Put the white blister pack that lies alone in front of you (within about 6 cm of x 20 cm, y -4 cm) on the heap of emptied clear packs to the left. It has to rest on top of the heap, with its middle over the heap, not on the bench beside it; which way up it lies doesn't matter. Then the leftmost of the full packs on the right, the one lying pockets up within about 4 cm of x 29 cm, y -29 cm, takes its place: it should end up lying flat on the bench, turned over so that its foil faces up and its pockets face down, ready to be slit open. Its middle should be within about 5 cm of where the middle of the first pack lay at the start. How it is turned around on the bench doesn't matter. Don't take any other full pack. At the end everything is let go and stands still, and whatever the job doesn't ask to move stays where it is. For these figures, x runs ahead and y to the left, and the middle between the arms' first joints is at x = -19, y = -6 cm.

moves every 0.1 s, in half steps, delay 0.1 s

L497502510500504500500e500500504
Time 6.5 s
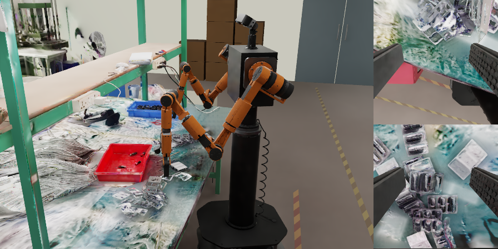C520 R478688794473596497492501600071e537670820 L476683593497600500488499599072e529657593

R504502502 L487504535500512500500e493498511
L479512572500524500500e488496523
L474518608500536500500e485496535
L477522636500544498500e482494544
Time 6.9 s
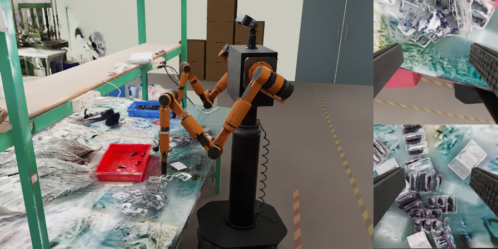C520 R478688794473596497492501600071e537670820 L473686608497600501506499600072e528657598

L489524662500550498500e479492552
L502526677500552498500e480492558
L517526682500556498500e482490565
L533526680500556500500e484488565
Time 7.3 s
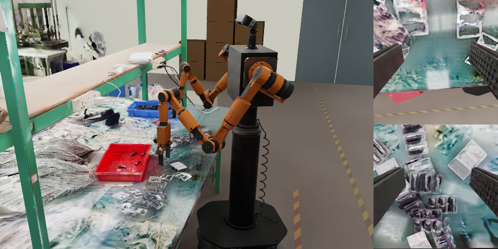C520 R478688794473596497492501600071e537670820 L474693646500600502545498589072e525656610

L546524669498552502500e488488563
L554520652498548502500e490486561
L554518628498542500500e491486553
L549516599498534500500e494486544
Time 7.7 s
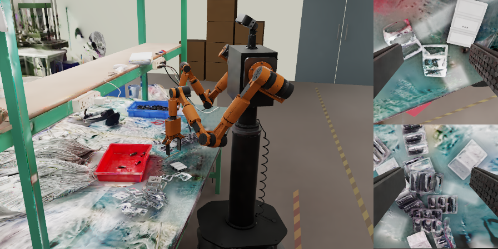C520 R478688794473596497492501600071e537670820 L486698679501600500574499568072e523654623

L540510570498526502500e497490532
L521504538500514502500e498494518
L503502512e498496504
L496500500
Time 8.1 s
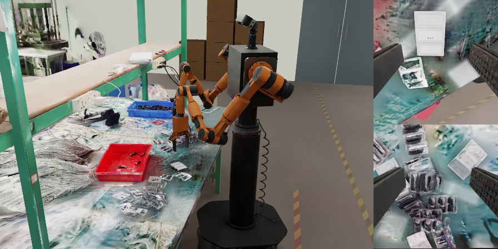C520 R478688794473596497492501600071e537670820 L492699689500600500582500558072e522652629

L496498498
L494498497
L494498495
L494498497
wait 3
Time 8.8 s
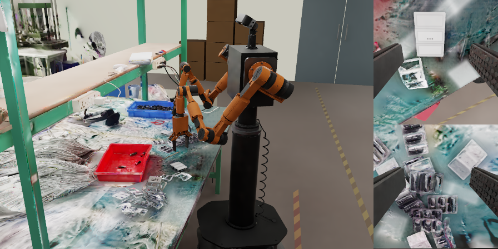C520 R478688794473596497492501600071e537670820 L492699689500600500582500558072e524654629

hold
L492538501e516516499
L480610498500502500500e548546500
L485624491e554550501
L497564492e528524499
L500514498
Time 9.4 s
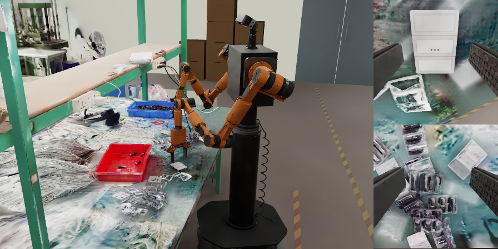C520 R478688794473596497492501600071e537670820 L489718688500600500582500557072e530659629

hold
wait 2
L500504500
L500506500
L500512502
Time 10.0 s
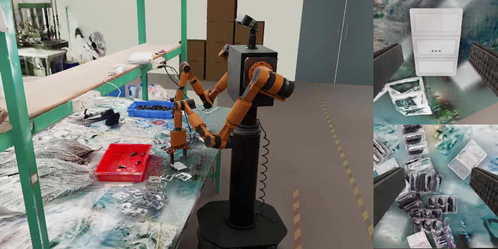C520 R478688794473596497492501600071e537670820 L489719688500600500582500557072e530660628

L500518502
L500520502
L500520500e515510509
L500516500e515510511
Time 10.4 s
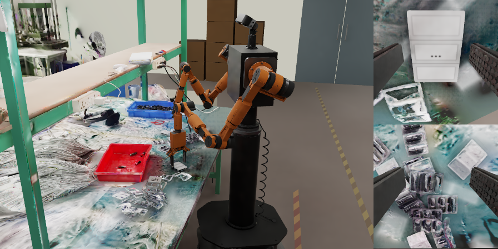C520 R478688794473596497492501600071e537670820 L488723688500600500582500557072e531660629

L500514502
L500510500500502500495
L500506500500502500495
L500504500500500500495
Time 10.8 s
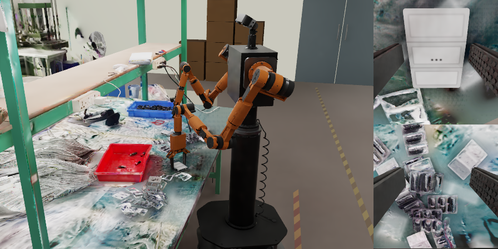C520 R478688794473596497492501600071e537670820 L488725689500600500583500556070e533662629

L500502500500500500493
L500500500500500500493
L500500500500500500493
L500500500500500500493
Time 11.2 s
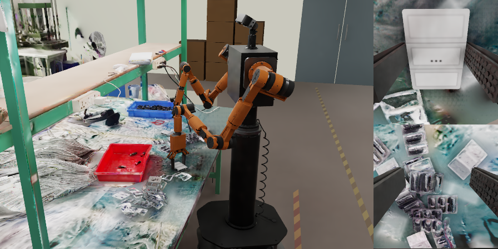C520 R478688794473596497492501600071e537670820 L488725689500600500583500556061e533662629

L502500500500500500493
L500494500500500500495
L500490500500500500495
L500482500500500500507
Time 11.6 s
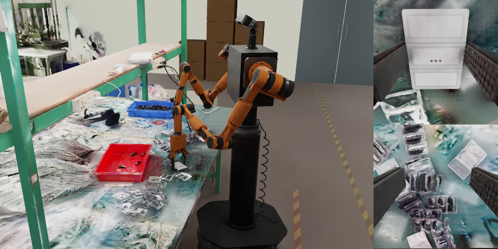C520 R478688794473596497492501600071e537670820 L488724689500600500583500556060e533661630

L500476500
L500474500e501498512
L500474500e499496512
L500480502
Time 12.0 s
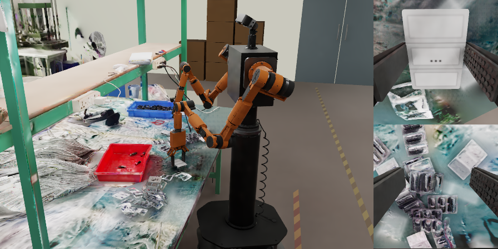C520 R478688794473596497492501600071e537670820 L488719689500600500583500556060e532661631

L500486500
L500492500
hold
hold
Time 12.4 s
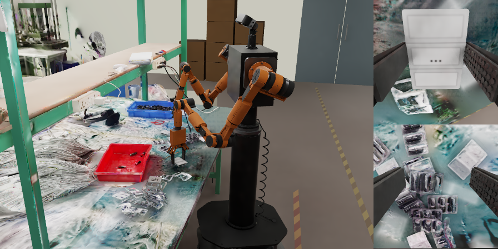C520 R478688794473596497492501600071e537670820 L488717689500600500583500556060e531659629

hold
L480468458500506498500e478488476
L438392370498520496500e437458420
L413328311500532500500e410430383
L434348345500528504500e433434401
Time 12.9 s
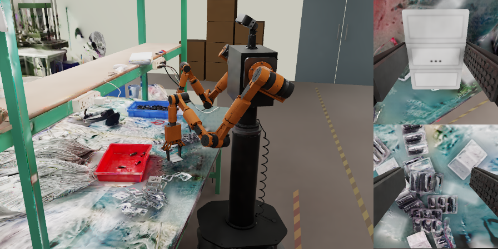C520 R478688794473596497492501600071e537670820 L478697666502600501590498543060e524655621

L470430431500510504500e472468457
L493486485
hold
hold
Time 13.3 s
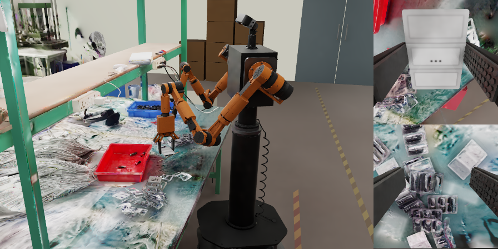C520 R478688794473596497492501600071e537670820 L474687656500600500592500539060e517648611

hold
L496502496e500500498
L486504483500504500500e499498490
L473506461498506500500e496494482
L461508442498506500500e494492473
L453510427498508498500e495490465
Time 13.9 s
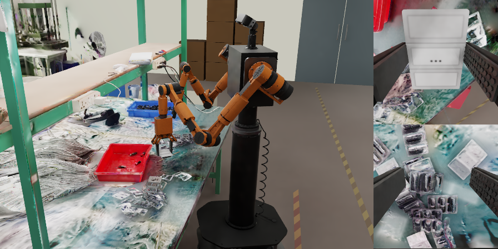C520 R478688794473596497492501600071e537670820 L469689649501600499594500534060e517647607

L448510413498510498500e494486459
L445508398500512500500e496486455
L446508390500512500500e496484453
L448506387500512500500e496482453
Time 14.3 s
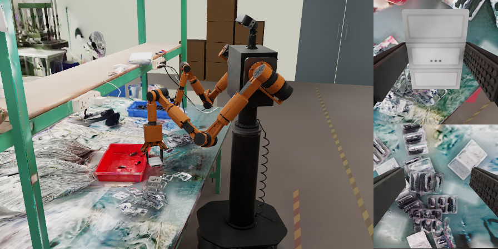C520 R478688794473596497492501600071e537670820 L458691628502600499597499524060e516645599

L454502385500512500500e496480453
L462502388500512500500e498480456
L468498395502510502500e500482460
L477498405502510502500e501484466
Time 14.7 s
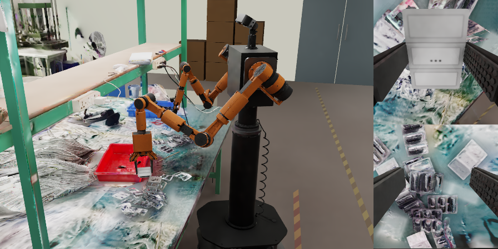C520 R478688794473596497492501600071e537670820 L450692607501600499599499515060e515641590

L483498424500508500500e501486472
L487498445500504500500e500488480
L493498465e501494486
L497500488e503500494
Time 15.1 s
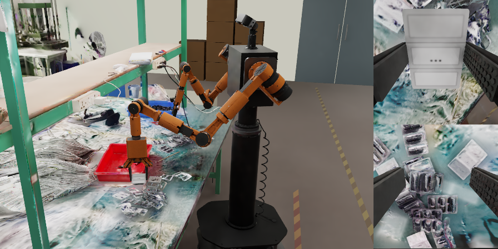C520 R478688794473596497492501600071e537670820 L446692592501600500600499509060e515639585

hold
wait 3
L500504500
L500508500
L500516500
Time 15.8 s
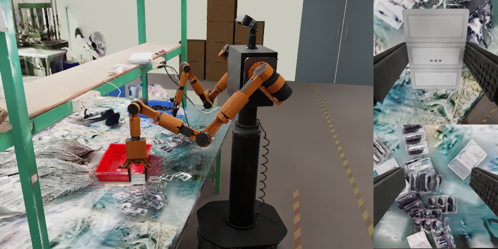C520 R478688794473596497492501600071e537670820 L446692592500600500600500510060e515638584

L500522500
L502524500
L502526500
L500526500
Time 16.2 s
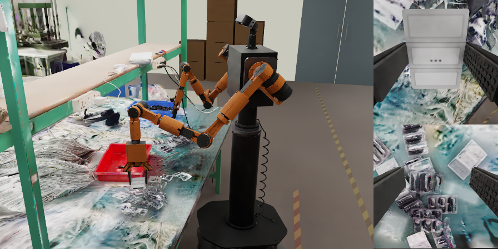C520 R478688794473596497492501600071e537670820 L446697592500600500600500510060e517640584

L500526498
L500526500
L500526500
L500526500
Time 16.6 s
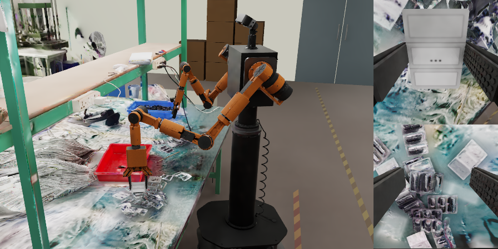C520 R478688794473596497492501600071e537670820 L446702591500600500600500510060e518642585

L502526500
L502526500
L500526500
L500524500
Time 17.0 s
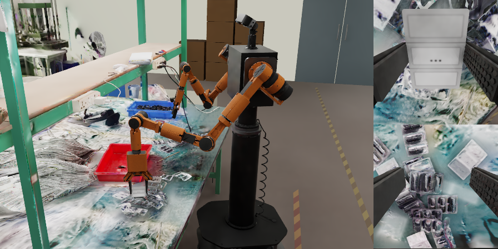C520 R478688794473596497492501600071e537670820 L446708591500600500599500510060e519644585

L500524500
L500514500
L500510500
L500514500
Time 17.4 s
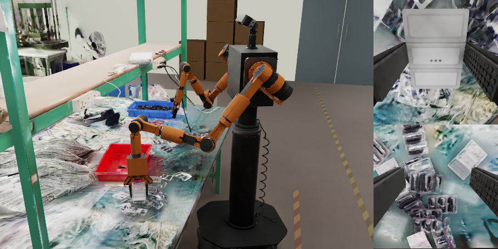C520 R478688794473596497492501600071e537670820 L446712591500600500599500510060e520645585

L502512500500502500514
L502508500500502500512
L500504500500500500510
hold
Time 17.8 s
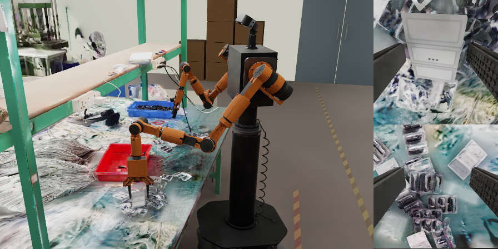C520 R478688794473596497492501600071e537670820 L446714591500600500600500509070e520645585

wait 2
L500496500
L500490500
L500482500
L500476500
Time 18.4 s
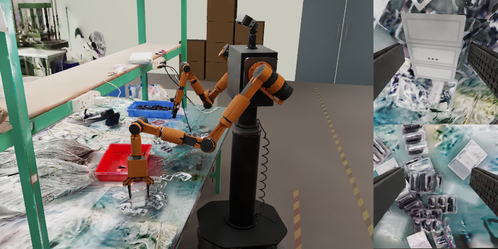C520 R478688794473596497492501600071e537670820 L446712591500600500600500509070e520645585

L500474500
L500474500
L498478500
L498486500
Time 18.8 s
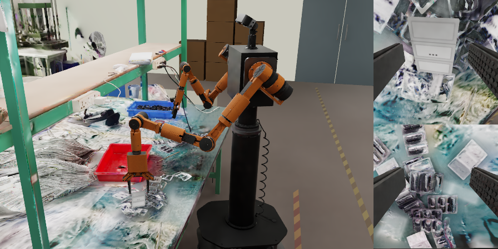C520 R478688794473596497492501600071e537670820 L446708592500600500600500509070e519644585

L500492500
hold
hold
hold
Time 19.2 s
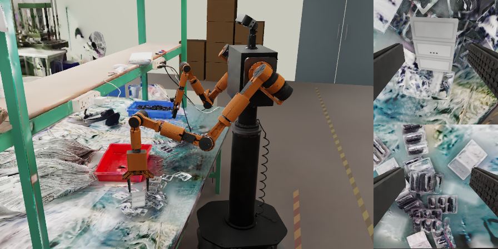C520 R478688794473596497492501600071e537671818 L446706592500600500600500509070e519643585

R493504491496506498500e497502488
R475520468488526495500e490508455
R456540436483546488500e484512414
R450560407480560482500e481510382
R458572386484566476500e485504360
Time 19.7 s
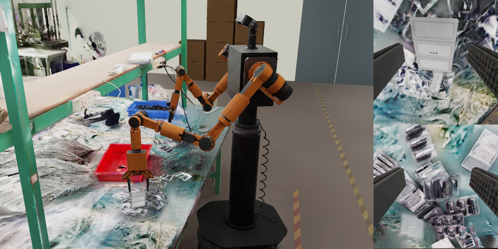C520 R472695785479598494519510598071e536672807 L446706592500600500600500509070e519643585

R474576369490562473500e488494348
R492570367498554476500e496484351
R508558376506542478500e504478370
R513540401507530485500e505476400
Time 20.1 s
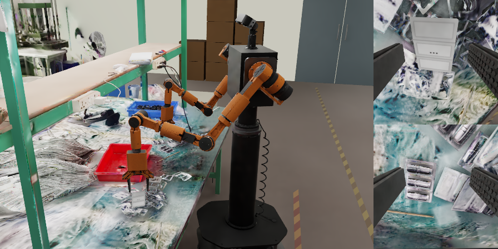C520 R468712756496600497565504576071e534670777 L446706592500600500600500509070e519643585

R512522439505516492500e506484440
R504506476e502494476
R500500496
hold
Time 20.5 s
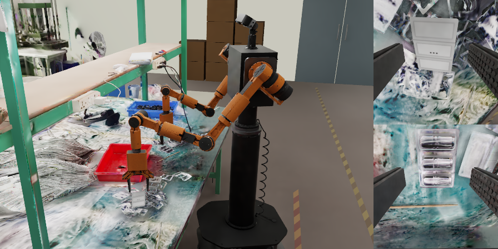C520 R469715748500600499570501571071e535668766 L446706592500600500600500509070e519643585

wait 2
R498502504 L500498500
R493504505 L500494502
R487506511500500500495 L502486504
R484506517500500500495 L504480504
R482508518500500500495e481500528 L502476504
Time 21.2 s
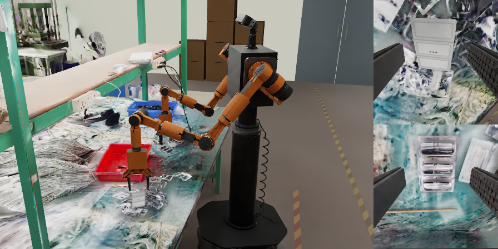C520 R467716751500600500570501571068e533668768 L446703592500600500600500509070e518643585

R480508518500500500493e481500532 L501474506
R482510518500500500493 L501474506
R485512515500500500494 L502476504
R491518509 L503476506
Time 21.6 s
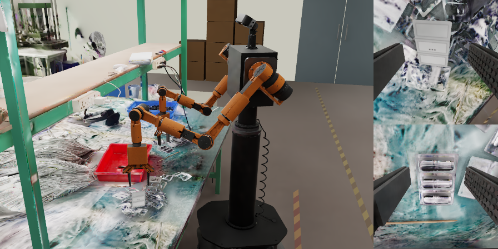C520 R464718754500600500570500571061e531668772 L447699593500600500600500509070e517642585

R495522506 L503476508502498500500
R500522502 L505480513504496496500
R500520500 L507482515507494495500
R500514500500500500495 L508484519509492495500
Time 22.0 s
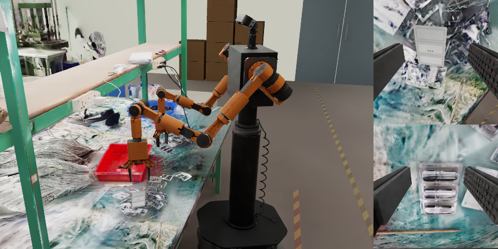C520 R462722755499600500570501571061e531668773 L448693595502600503599498512070e516640586

R500508500500500500495 L508486521511490493500
R500504500500500500493 L508486521511490493500
R500502500500500500493e495502512 L508484521511490493500
R500500500500500500493e495502512 L508486521511490493500
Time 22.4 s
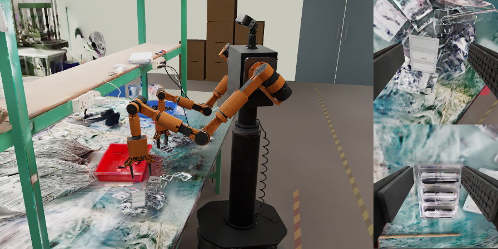C520 R462723755499600499570501571053e531669773 L450690600507599511598491519070e514638588

R500500500500500500493 L508486521511490493500
R500500500500500500493 L508486521511490493500
R500500500500500500495 L508486521509490493500
R500500500500500500495 L505490513505494494500
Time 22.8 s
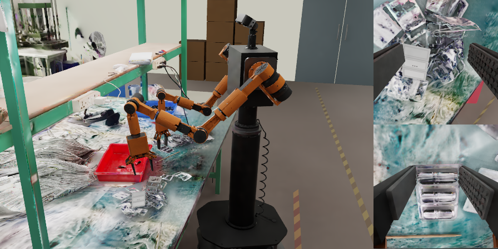C520 R462723755499600499570501571049e531669775 L452687604511598519595484526070e512636590

R500494500500500500507 L505490513506494497500
R500488500 L508488519511490495500
R500482500 L510486521511490493500
R500476500 L508486521511490491500
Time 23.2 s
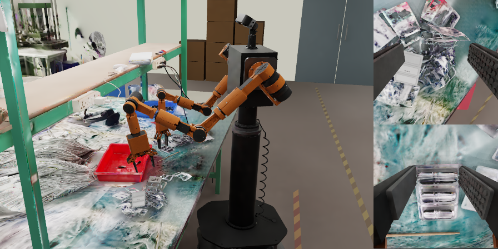C520 R463722755500600499570501571049e531669775 L453685608514596526592478531070e512635591

R500474500 L508486521511490493500
R500474500 L508484521511490493500
R498478498 L508488519509492493500
R498484498 L506488519509492495500
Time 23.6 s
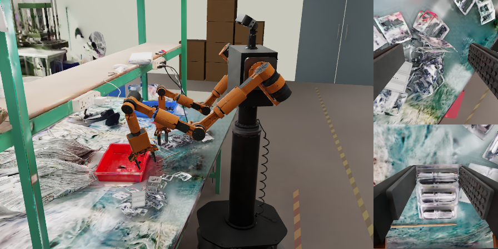C520 R463717755500600500571501571049e529668775 L455682612517592534588470536070e511634593

R500492500 L505492513506494497500
Re495500512 L503496506
Re495500512 L502496504502498498500
L502496502
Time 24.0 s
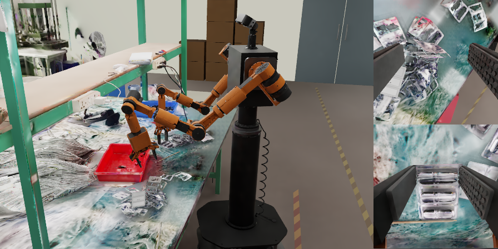C520 R463715755499600499570501571049e528667775 L456681614518591538587467538070e511634593

hold
hold
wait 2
R500498496498498500500 L502500504502498498500
R501496492496498502500 L503500508504496496500
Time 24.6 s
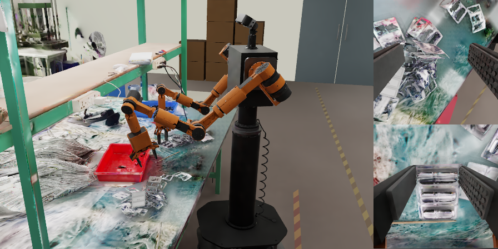C520 R463715755499600499570501571049e528667775 L456680615518590539586467538070e511634594

R503492486490496503500 L508500517507494495500
R506490480486494503500 L512498521509492495500
R504490478486494505500 L512498523509490493500
R504490478486492505500 L512500525511490493500
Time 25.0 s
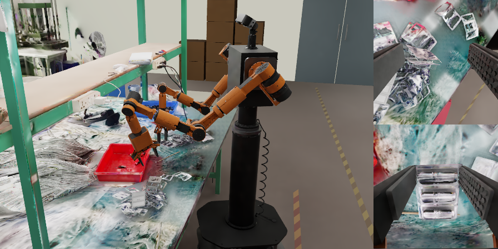C520 R463713751497600491567509573049e529668776 L457680618519588544583461541070e511635595

R506488478486492505500 L514498525511490493500
R506488478484494504500 L514498523509490493500
R506488478484492504500 L512500523511490493500
R504488478486492505500 L512500525511490493500
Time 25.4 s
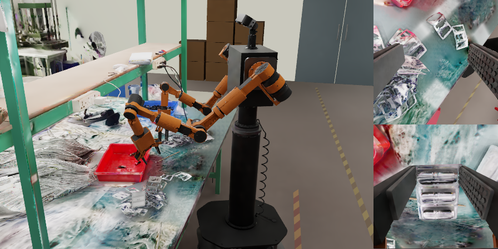C520 R464710746494597478562521576049e532670776 L460679624520582554576452545070e513638598

R504488478486494505500 L514498525511490493500
R506488478484494504500 L514498525511490493500
R506488478484492502500 L512500523511492493500
R506488478486492503500 L512500523511492493500
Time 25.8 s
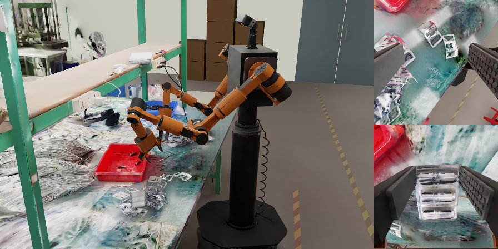C520 R465707741493594466557532576049e535671776 L463679630520576562570445546070e515642602

R504488478486494505500 L512498523509490493500
R504488478484494504500 L512498525509490493500
R506488478484492504500 L512498525511490493500
R506488478484492504500 L514500525511490493500
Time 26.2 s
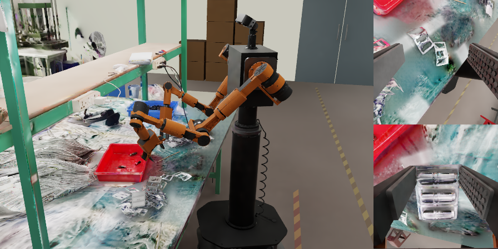C520 R466704737492589455551543574049e537672776 L466678635519570569563438547070e517645605

R506488478484494504500 L514500523511490493500
R506488478486494505500 L512498523511490493500
R504488478486492505500 L512498525511490493500
R504488478484492504500 L514500525511490493500e520522506
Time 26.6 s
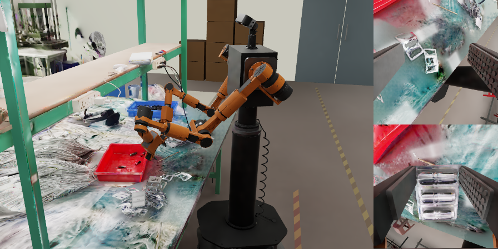C520 R467701732491583444546553571049e539673776 L468678640517564575555431546070e520648609

R506488478484494502500 L514500523509490493500e520524504
R506488478486494503500 L514500525509492493500
R504486478486494505500e509506509 L512500523511490493500
R506486478484494504500e509506511 L512498523511490493500
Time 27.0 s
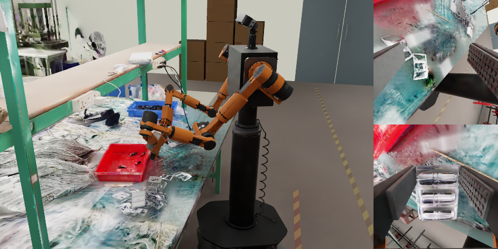C520 R468698727492575434540563567049e541673776 L471678646514557581548424545070e524653612

R506488478484492504500 L512498523511490493500
R504488478486492505500 L512498525511490493500e525524508
R504486478486494505500 L514500525511490493500e528526505
R506486478484494504500 L514500523511490493500
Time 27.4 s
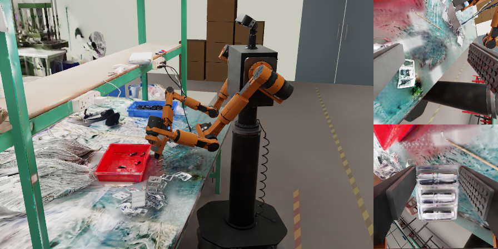C520 R469696722494567426534571561049e543674776 L474677651511549586540418542070e528656617

R506488478484492504500 L512500521509490491500
R506488478486492505500 L512498525511490493500
R506488478486494503500 L512498525511490493500e531524509
R506488478484494502500 L514500525511490493500e534528501
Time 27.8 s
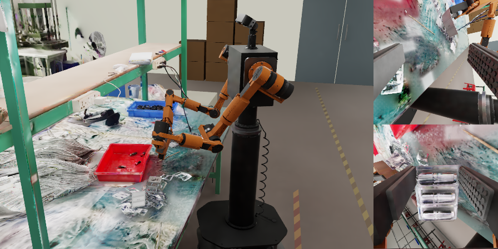C520 R471693718496558419529578555049e544674776 L476676656507543590533414538070e532660620

R504486478484492504500 L514500523511492493500
R504486480484492504500e501502508 L512500523509490493500
R506486480486494505500e503504508 L512500523509490493500
R506486480486494505500 L514500525511490493500e540526504
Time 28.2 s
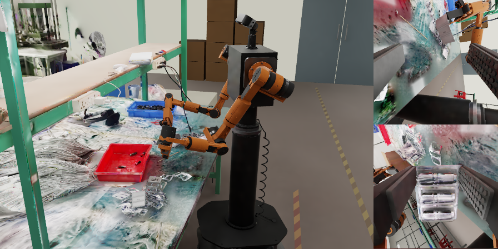C520 R472690713499547412523586545049e544674775 L479676661502535594524409534070e540665624

R506488478484492504500 L512498525511490493500e547530496
R504488478484494504500 L516500524511490493500
R504486478486494503500 L514500523511490493500
R506484478486492503500 L512498525511490493500e544522504
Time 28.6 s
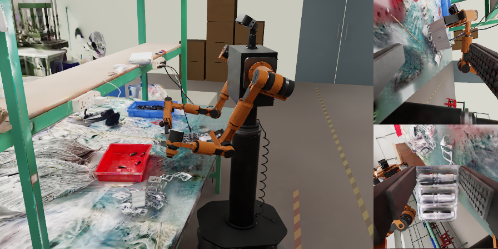C520 R473688709503536407519591536049e545674775 L481676667496527596517405528070e548669626

R506486478484492504500 L512498523511490493500e551526495
R504486480484494504500 L514500521511490493500
R504486480484494504500 L514500523509490493500
R506486478486494505500e495500506 L512500525509490493500e550520503
